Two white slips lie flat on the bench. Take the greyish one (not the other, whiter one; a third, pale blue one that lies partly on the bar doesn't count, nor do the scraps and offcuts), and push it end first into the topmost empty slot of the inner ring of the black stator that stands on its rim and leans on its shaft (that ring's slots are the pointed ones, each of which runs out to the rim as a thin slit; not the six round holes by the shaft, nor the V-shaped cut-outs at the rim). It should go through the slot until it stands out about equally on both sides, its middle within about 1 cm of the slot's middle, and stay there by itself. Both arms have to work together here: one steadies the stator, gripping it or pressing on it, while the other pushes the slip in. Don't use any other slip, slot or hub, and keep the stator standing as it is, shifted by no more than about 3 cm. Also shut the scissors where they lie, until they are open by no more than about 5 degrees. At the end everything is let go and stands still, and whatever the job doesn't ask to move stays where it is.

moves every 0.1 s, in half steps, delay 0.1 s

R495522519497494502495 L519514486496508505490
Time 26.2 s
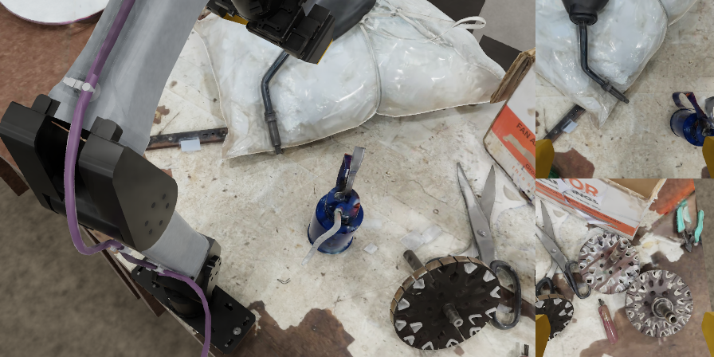C558 R611606293528588539580501440093 L501608376525590536581501441093

R491546539495490503495 L539526471495518510490
R491556546494488506500 L547532466493520511494
R491562555495486503495 L548538463492520514489
R493558558497488502495 L545540466491518515489
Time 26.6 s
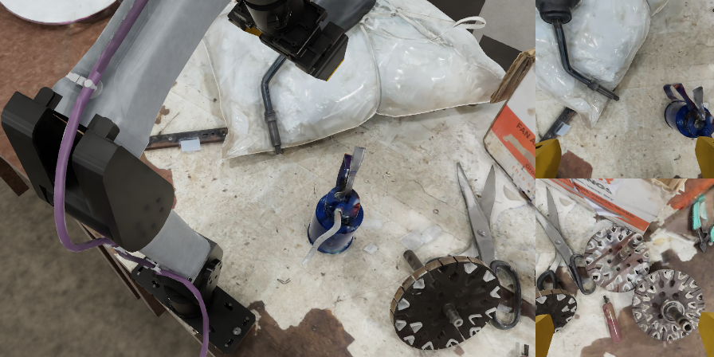C558 R608612298522590537584502445088 L507612371525592531574503432081

R493552554497490499500 L540540470491516515494
R492554556497490499495 L540546470492516517488
R491558557497490499495 L539550469491516520488
R490552553497490499500 L536546471492514517494
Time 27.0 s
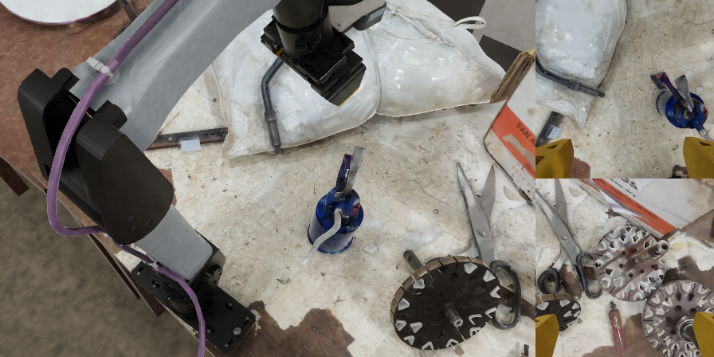C558 R606622306517592536588502453081 L515618366520595523564505423065

R490556556496490500494 L539546471492514517488
R488558557496490498494 L539548469492516517489
R488554552496490498500 L538544467492516514494
R485560552494490499495 L540544461492516514489
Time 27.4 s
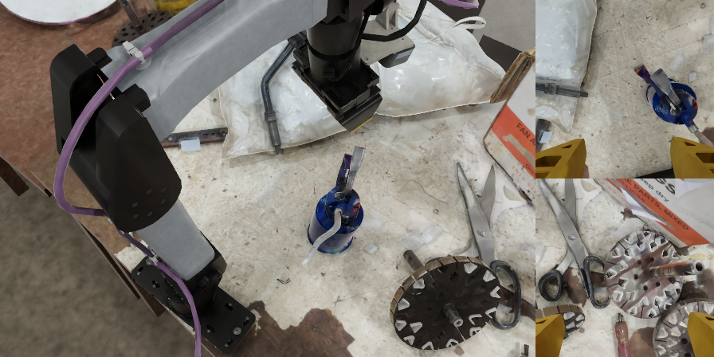C558 R602631314513593534592502461074 L521626360514598516554506416051

R486560553496490500495 L542544458492518514489
R487558551496490500500 L540538459493516511494
R484564550496490500500 L540540454493518511492
R482566551496490500500 L541540452494518513492
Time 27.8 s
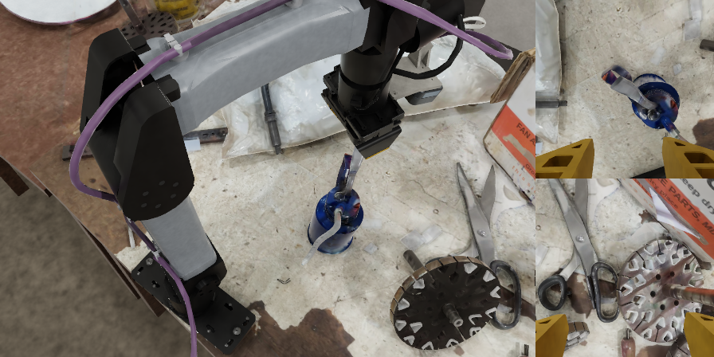C558 R599640321509595531595502468070 L528632353509599511543506410038

R481562549496490500500 L538538451493518511500
R482566551496490500500 L537544454494518513500
R482568551496492500500 L535548457495518515500
R483566545497492499500 L532544461495518515500
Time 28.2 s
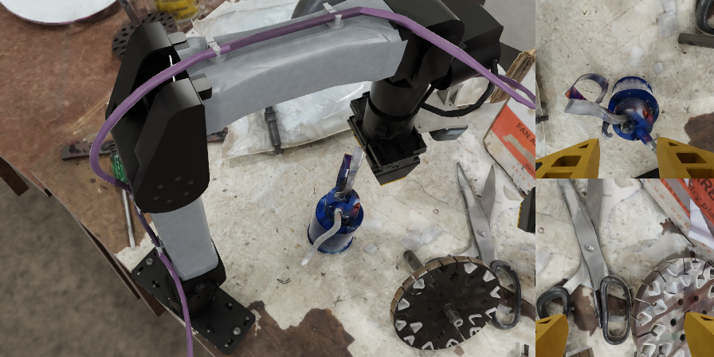C558 R596650329506595529597502474070 L535638345505600507531505405033

R483568548497492499500 L531556469494518518500
R485570552497492499500 L525564480494520520500
R488560550497494499500 L520560487494518520500
R491558550499494498500 L513570499493520523500
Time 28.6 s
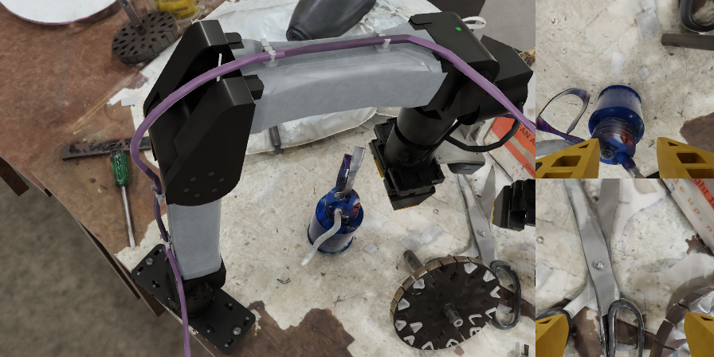C558 R593661335503596527598502480070 L541646341499600504522505402033

R496550554501494497500 L506576510492522526500
R500538557502496496500 L503572512493520523500
R500534561504496495500 L494572518493518523500
R498526562506496494500 L488566519493516519500
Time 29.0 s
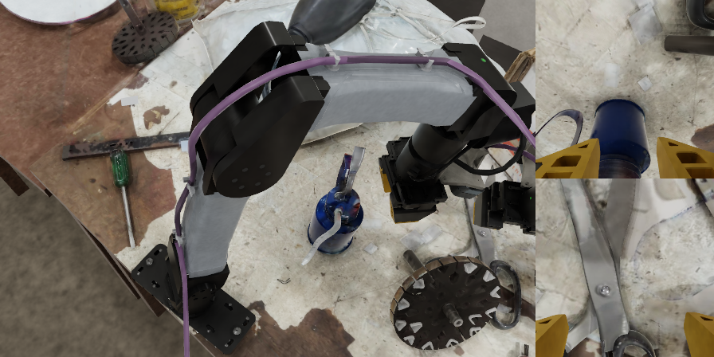C558 R592671341501597524598503483070 L544657342488599501512503401033

R498522558504498495500 L483562522494514518500
R498516546 L482550520495510515500
R497514542 L482544516496508512500
R497512537 L480536510497506511500
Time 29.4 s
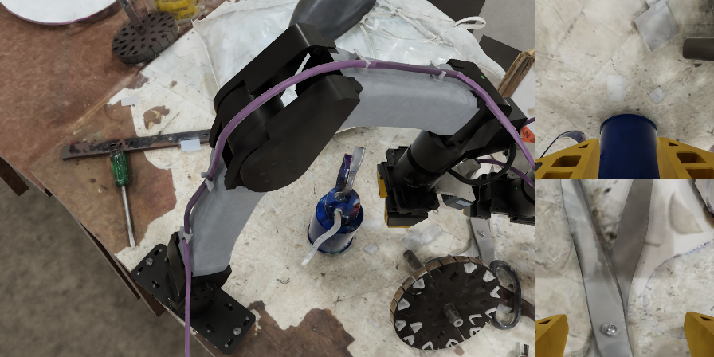C558 R591675348502597525599502485070 L544666344483599500507501400033

R495510538 L479536508496504512500
R495510534 L478532506496502512500
R494510529 L479530508496502509500
R495508526499502498500 L478528506496502509500
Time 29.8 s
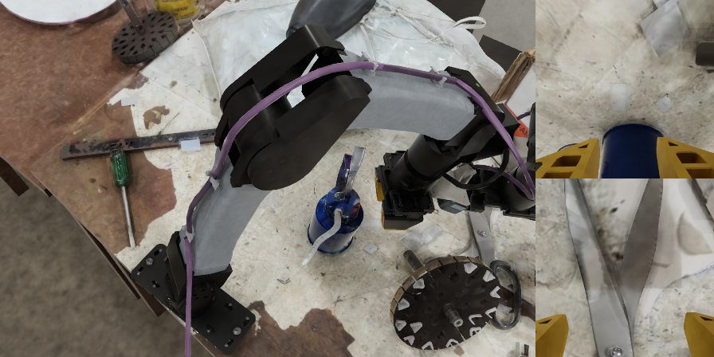C558 R590677352502597525599502485070 L543670345482598500505501400033

R497510525 L478526506496502509500
R497510525 L480526505497502511500
R496508517 L479522504496502512500
R496506512 L478518502496502512500
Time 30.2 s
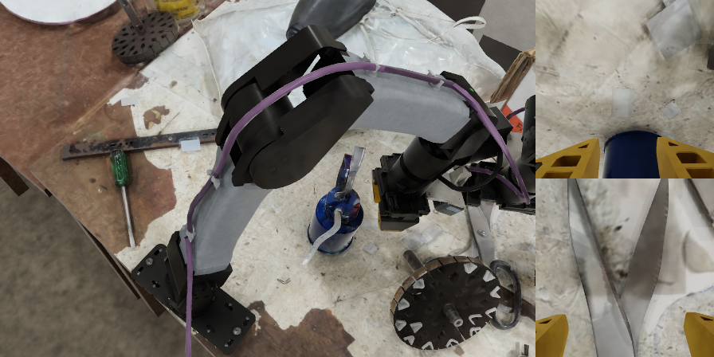C558 R590678355502597526599502486070 L543673346482598500505501400033

R496504509 L478512502496502509500
R497502507 L478510502496500509500
R497504507 L479508501496500509500
R497504507 L479506501496500509500
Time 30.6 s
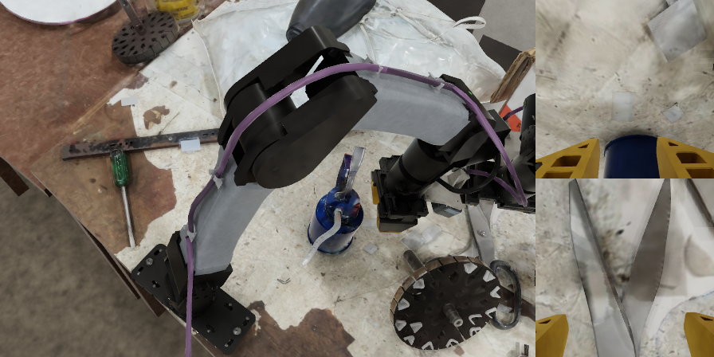C558 R590678355502597526599501486070 L543674346482598500504501400033

R498504504 L481506500496500509500
L482506497496500509500
R500502496 L485504495496500509500
R500502496 L487500494498500508500
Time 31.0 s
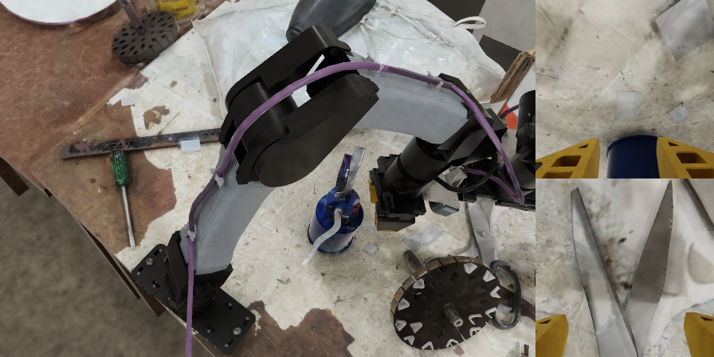C558 R590679357503597526599501485070 L542675347481598500505500400033

R500502496 L488498496499500506500
R500500496 L493496497
R498500497 L496496498
L499496498
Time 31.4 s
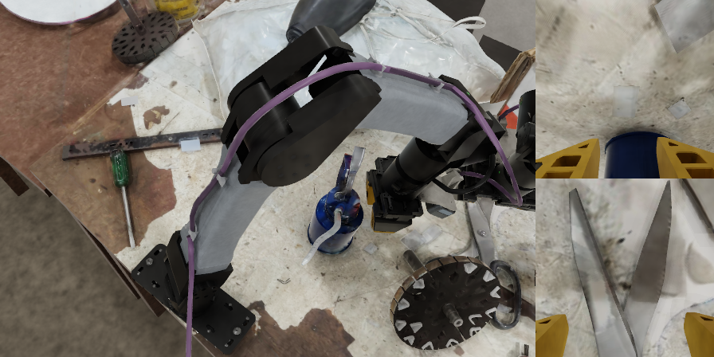C558 R590679357503597526599501484070 L540675346478598499504500400033

hold
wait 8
R501506506 L501514502499502498500
R503510512 L499526503500504500500
R503516517 L499536506500506500500
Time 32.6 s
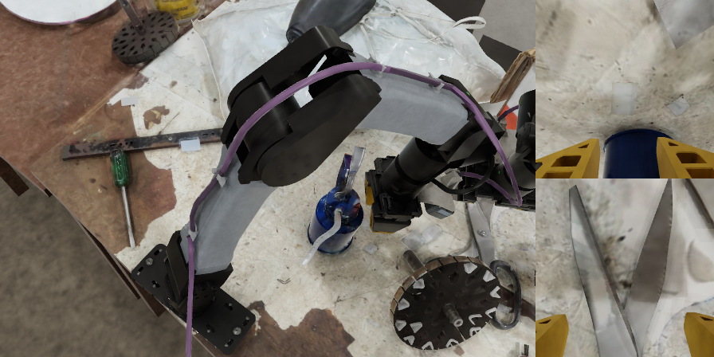C558 R590679357503597525599501485070 L540675346477597498504499400033

R502514511 L501534506501506497500
R500512504 L507538507501506494500
R499510503 L510538508501504494500
R499510503 L512538509
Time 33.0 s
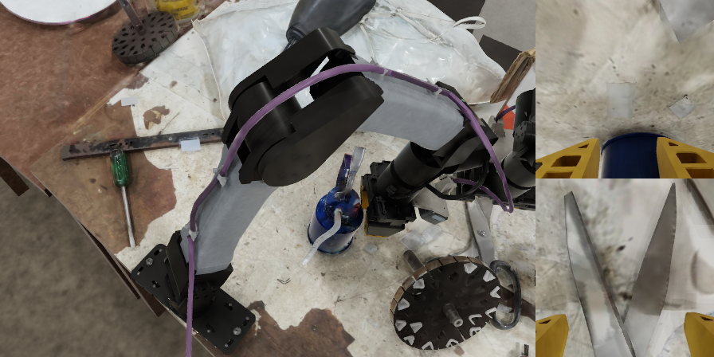C558 R590681358503597524599501485070 L538678346476597498502499400033

R499512503 L512536509
R502514503 L511532507
R502514503 L510530508
R502516503 L510530508
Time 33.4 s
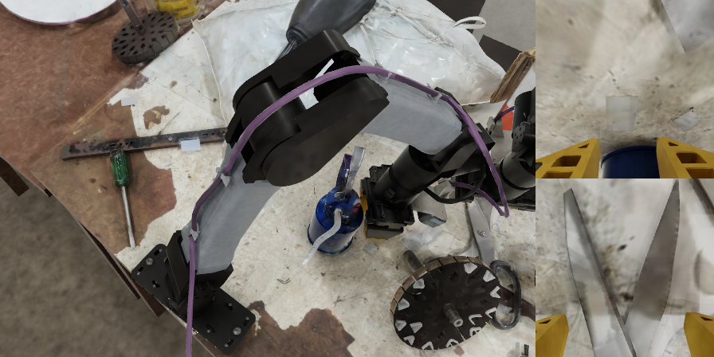C558 R590682358503597524599501485070 L539680346476597498502499400033

R502514503 L509532506
R503512505 L507530507
R501512506 L507524507
R501512506 L507520507
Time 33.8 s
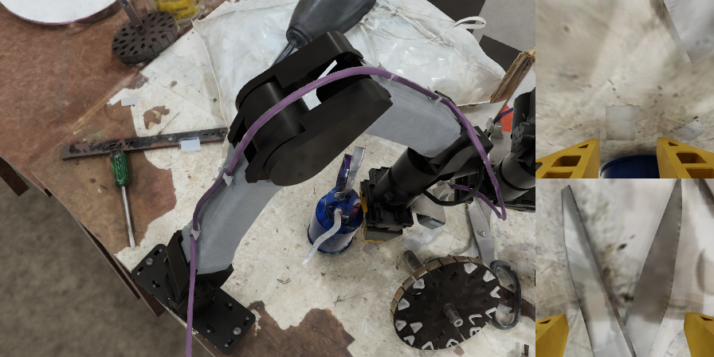C558 R590682358503597523599501485070 L539682346476597499502499400033

R501510506 L507518507
R501510506 L506518506
R502510503 L506518506
R500510500 L506516506
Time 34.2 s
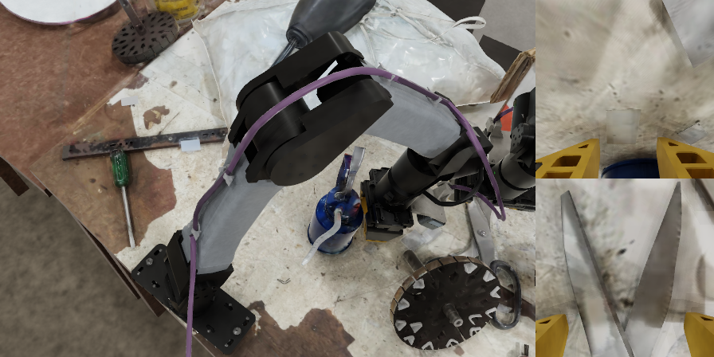C558 R590683359503597525599501485070 L539683346477597499502499400033

R500508496 L506510506
R499508494 L505508504
R500504496 L505508504
R500502496 L505508504
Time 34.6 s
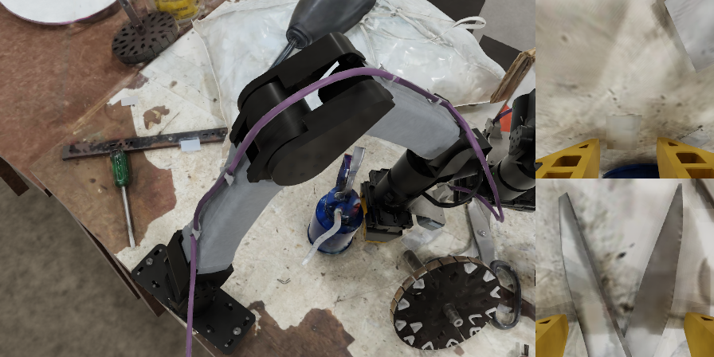C558 R590683359503597525599501485070 L539683346477597499501499400032

R500502496 L505508504
R500502496 L505508504
R500502496 L503508505
R500502496 L505508504
R500502496 L505508504
R500502496 L505508504
R500502496 L505508504
R500502496 L505508504
R500502496 L505508504
R500504496 L505508504
R500504496 L505508504
R500504496498500501494 L505508504
R500504496498500501494 L505508504
R498504497498500501487 L505508504
R497504495498500501487 L505508504
R499504494498500501487 L505508504
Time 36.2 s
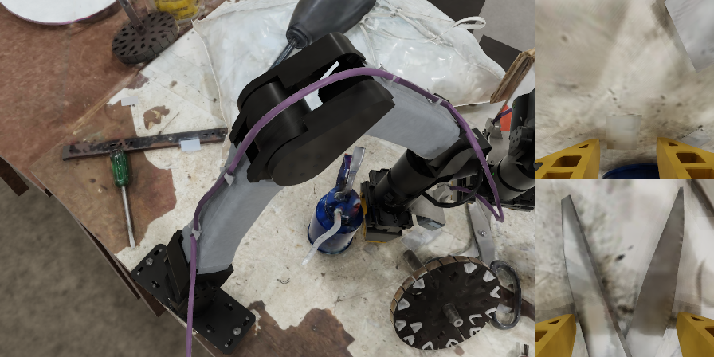C558 R590683359504597526599500485057 L539683346477597499501499400032

R498504492497500502487 L505508504
R498504492497500502487 L505508504
R498504492496500500487 L505508504
R498504492496500500487 L505508504
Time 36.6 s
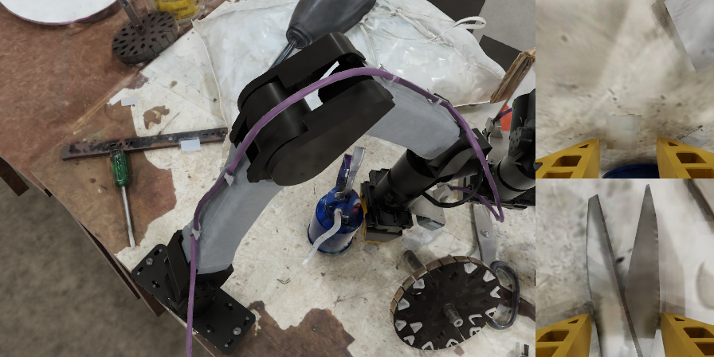C558 R590683359504596527599500485038 L539683346477597499501499400032

R498504492497500502487 L505508504
R499504494497500502487 L505508504
R499504494497500502487 L505508504
R499504494497500502494 L505508504
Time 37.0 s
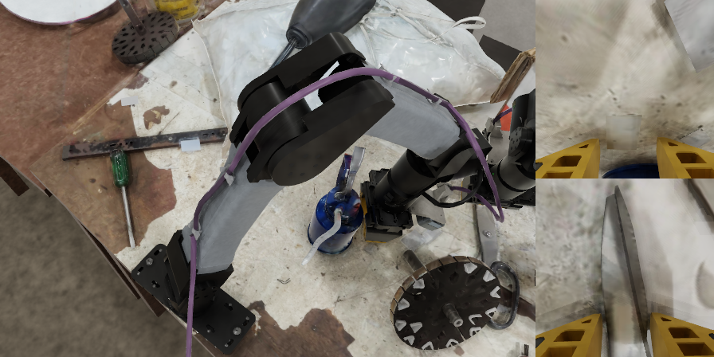C558 R590683359504596527599500484026 L539683346477597499501499400032

R499504494497500499494 L505508504
R499504494497500499494 L505508504
R499504494497500499504 L505508504
R497502495 L505508504
R497502495 L505508504
R497504495 L505508504
R497504495 L505508504
R497502495 L505508504
R497502495 L505508504
R497502495 L505508504
R499502494 L505508504
R500502496 L505508504
R500502496 L505508504
R499504494 L505508504
R500502496498500501514 L503506505
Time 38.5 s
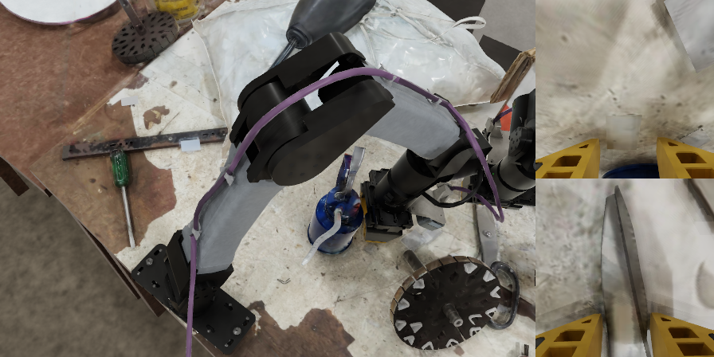C558 R590683359504596527599500484026 L539683346477597499501499400032

R498502497498500501508 L504504502
R497502495 L504504502501500497495
R495504496 L504506502501500497495
R498504497 L504504502499500498495
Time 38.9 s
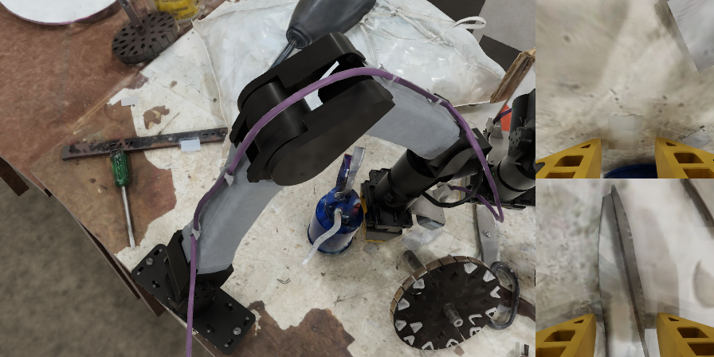C558 R591683359505596526599499484034 L539683346477597499501500400029

R498502497 L503504501499498498495
R498504497 L503504501499498498495
R498504497 L503504501499498498495
R498502497 L503504501499498498495
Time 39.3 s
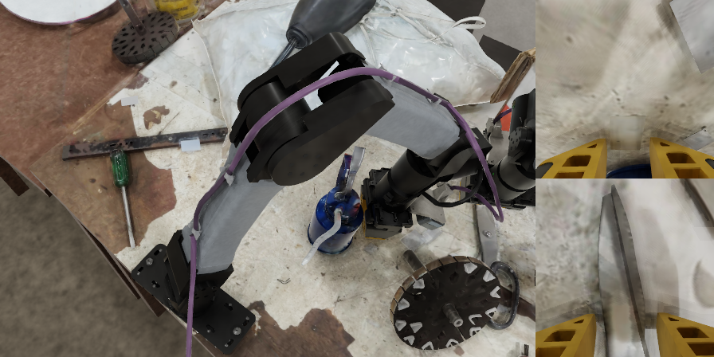C558 R591683359505596526599499484034 L539683346477597500501500400023

R498504497 L503504501500498500495
R498504497 L503504501500498500495
R498504497 L501504502500498500495
R498504497 L501504502500498500495
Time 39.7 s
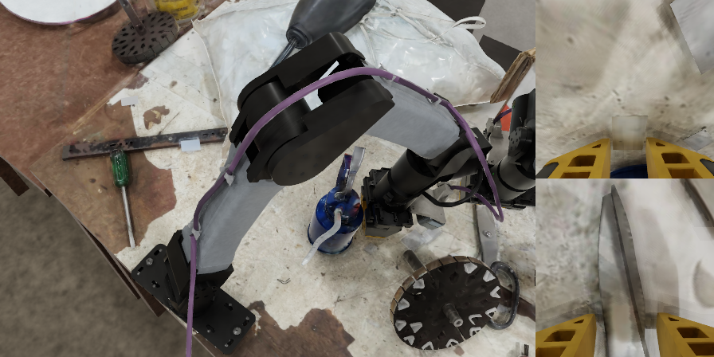C558 R591683359505596526599499484034 L539683346477597500501500400019

R497504495 L503504501500498500495
R501480483 L511480498499500498508
R506456471 L518458496
R511434449499496506500 L525428487503504493500
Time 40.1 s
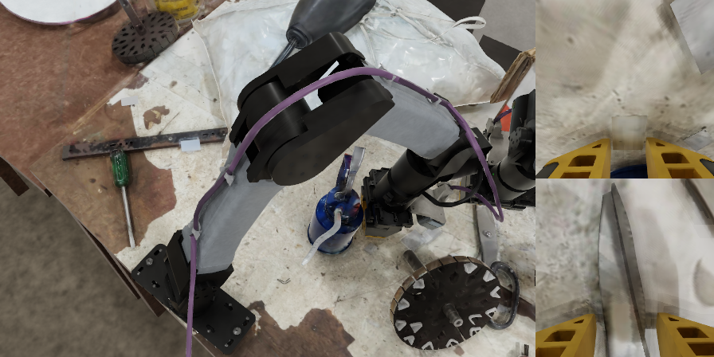C558 R591683358505597525599499484034 L540683347478597500501500400019

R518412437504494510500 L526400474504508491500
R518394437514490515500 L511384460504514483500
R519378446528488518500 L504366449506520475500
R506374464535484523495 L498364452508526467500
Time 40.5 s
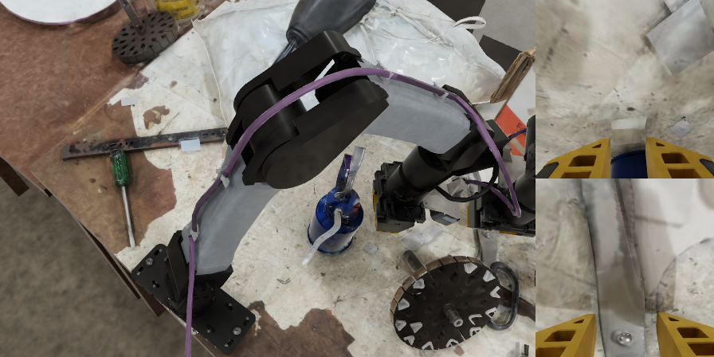C558 R590680343497599515599505484034 L544676346483599503498502400018

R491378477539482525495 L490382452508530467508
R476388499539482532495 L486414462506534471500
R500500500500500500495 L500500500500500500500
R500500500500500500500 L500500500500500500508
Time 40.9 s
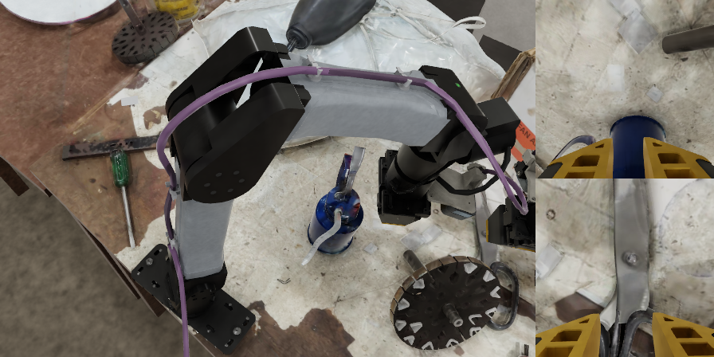C558 R588670333483596520597520488028 L543661341499600509488508401015

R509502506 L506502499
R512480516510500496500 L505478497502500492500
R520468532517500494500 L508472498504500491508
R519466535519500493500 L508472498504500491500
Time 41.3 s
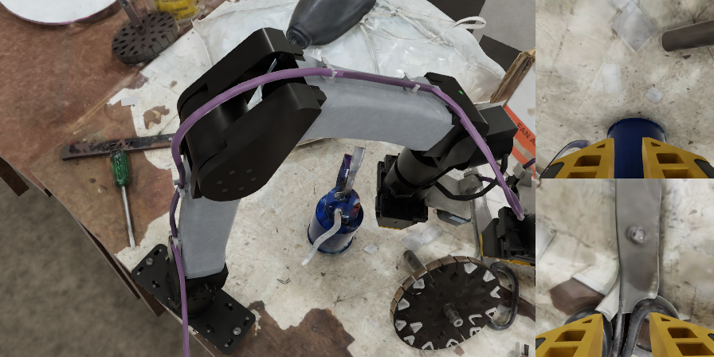C558 R586675329481597512597521487025 L543665341494600507487506401013

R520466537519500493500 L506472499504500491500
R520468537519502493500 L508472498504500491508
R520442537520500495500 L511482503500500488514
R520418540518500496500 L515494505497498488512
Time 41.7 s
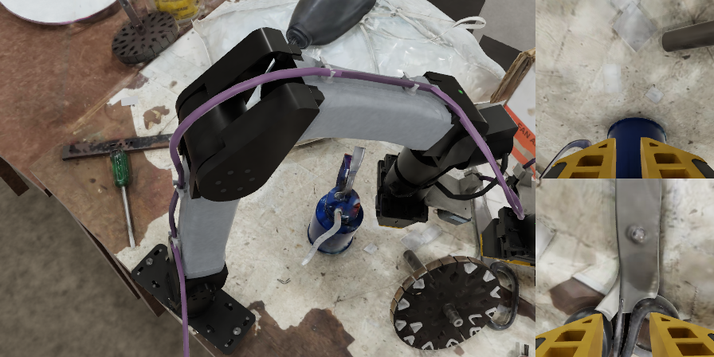C558 R586674329481597512597521487025 L543664341496600508487507401015

R513398532519498505500 L518508510494498487509
R504390514518496515500 L518520510491498489500
R492390495518494529500 L516528511489498490506
R484390486520490540500 L517534508488502491500
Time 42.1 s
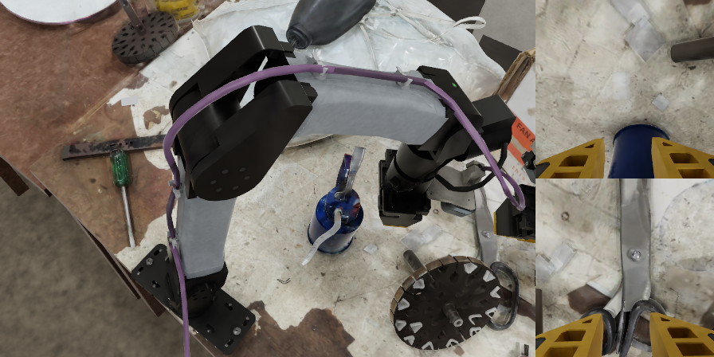C558 R589664334479596519597523488025 L545664344501600507490507401027

R471388483522486547495 L513542506489502493500
R457388480524484551495 L512548504490504495500
R439392481524484551500 L507554503489504497500
R431398484525484548500 L504554502490504499500
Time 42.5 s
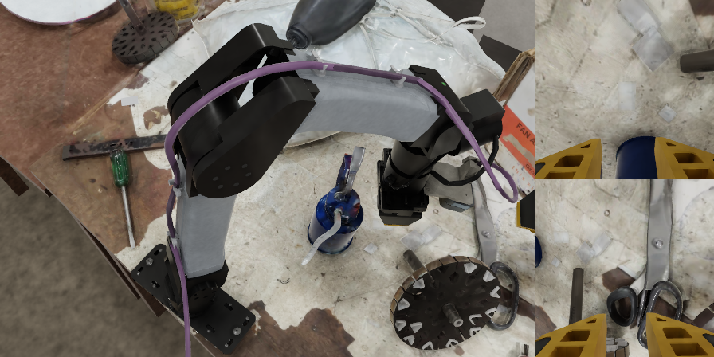C558 R587652331460589523590543492021 L546667345505600505491505401030

R433408487523486542500 L501548502491504501500
R443416491521490534500 L502542499494504501500
R454426493520492528500 L502538499494504501500
R460432496519494523500 L501536497494504501500
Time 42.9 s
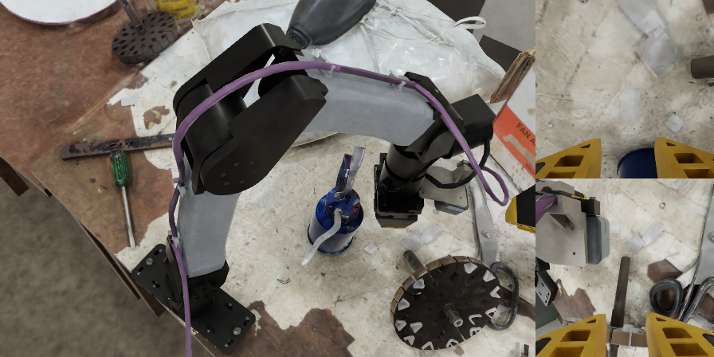C558 R579644329443578525581559499021 L546671346506600504491504401030

R467438499519496519500 L499536498492502502500
R469442500519496516500 L498534497492502502500
R472444501518496515500 L498532497493502504500
R473448498517496513500 L497532495493504504500
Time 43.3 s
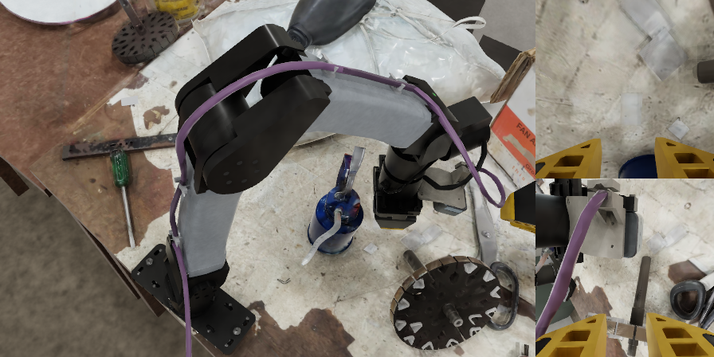C558 R576641329437573526576565502021 L546673347507600504491505401030

R473450498516496514500 L495532496493504504500
R475452497516498514500 L495532496493504504500
R479456496513498510500 L495528496493502504500
R482460497512498509500 L497526495493502504500
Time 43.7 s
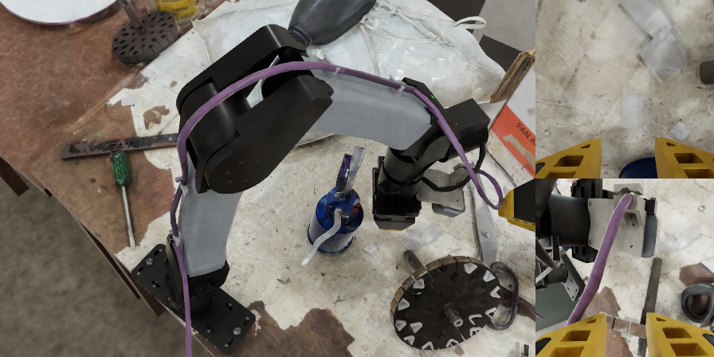C558 R574638328434570528573568504021 L546674347507600504491505401030

R485466498511498507500 L497526495493502504500
R486468499511498507500 L495526496493502504500
R487468498510498505500 L495522496493502504500
R487468498510498505500 L498512497
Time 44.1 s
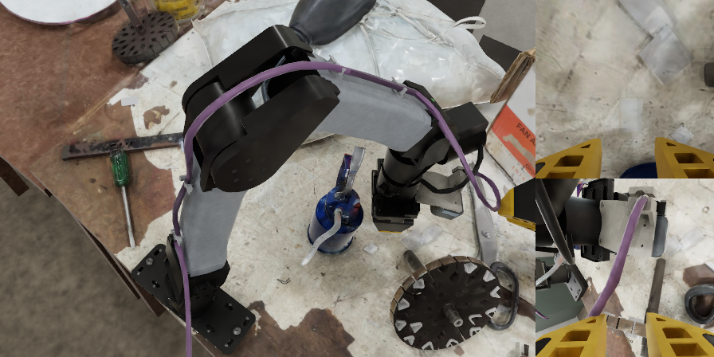C558 R573638328433569528572569504021 L546676347505600502490503401030

R489472497509498504500
R493478500508498502500
R497488502
R499496503
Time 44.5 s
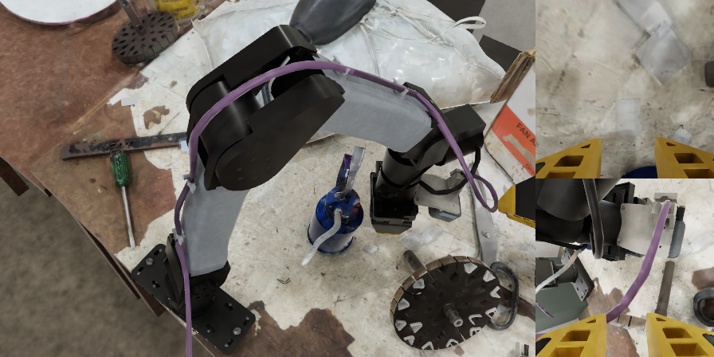C558 R572634328431566530571570508021 L546677346505600501490501401030

R502500503
hold
hold
hold
hold
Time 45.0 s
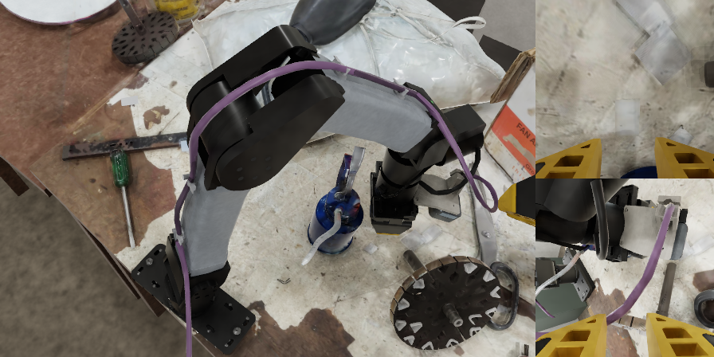C558 R572633328431566531571570509021 L546677346505600500490501401030

hold
L497510502499500503500
L494520501500502507500
L492522502500502507500
L493522504
L496516505
L494518506
